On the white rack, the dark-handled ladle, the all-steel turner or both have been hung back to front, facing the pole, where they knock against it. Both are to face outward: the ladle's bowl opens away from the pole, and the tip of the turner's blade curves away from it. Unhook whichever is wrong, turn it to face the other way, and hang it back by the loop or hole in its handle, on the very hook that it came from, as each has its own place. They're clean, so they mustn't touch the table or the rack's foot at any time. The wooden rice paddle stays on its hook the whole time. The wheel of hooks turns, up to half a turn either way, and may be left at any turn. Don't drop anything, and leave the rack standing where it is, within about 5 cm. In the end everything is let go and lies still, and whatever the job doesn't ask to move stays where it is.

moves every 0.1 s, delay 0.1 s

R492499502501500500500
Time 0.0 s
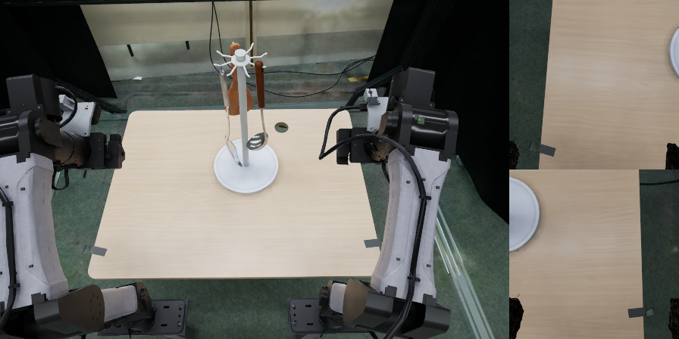C559 R561641344496587549600502506094 L412643346501584554599494508094

R484498504503500500500
R463494509507501500500
R449489513512502499500
R436480517520505499500
R435473520526509500500
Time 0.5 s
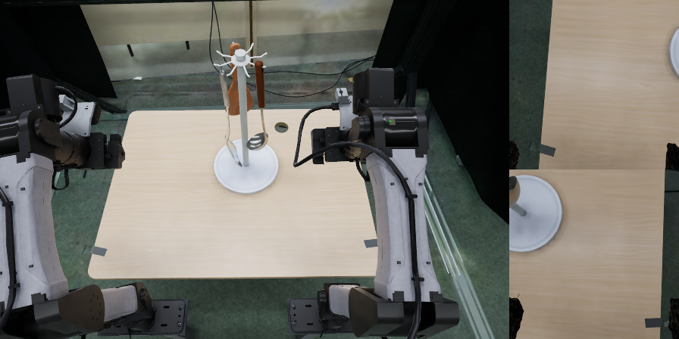C559 R545641347492585551599501514094 L412643346501584554599494508094

R437466525533512501500
R440460531539515503500
R444452535547516504500
R447442538555516505500
R458437539558515506500
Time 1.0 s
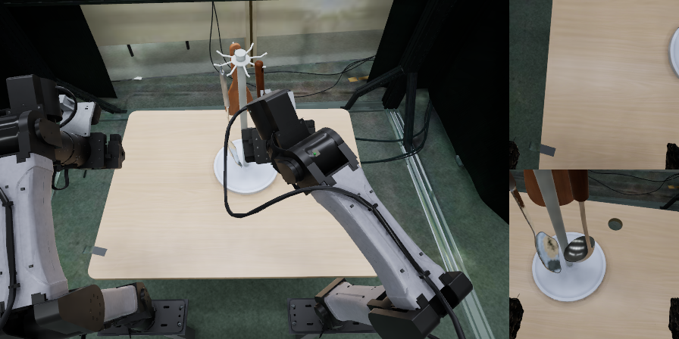C559 R513636353491562578598492517094 L412643346501584554599494508094

R466431537559514508500
R481434529549512508500
R489439520540511508500
R497452510528508507500
R502466504518506505500
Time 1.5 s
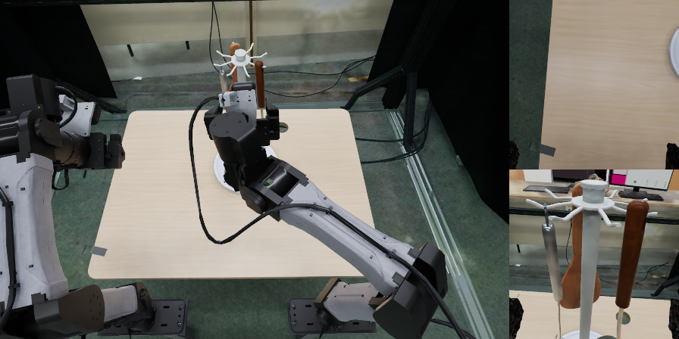C559 R498623365496512599599489506094 L412643346501584554599494508094

R505477500510505504500
R504486499506503503500
R503492499503503502500
R502494499503502501500
R501496499
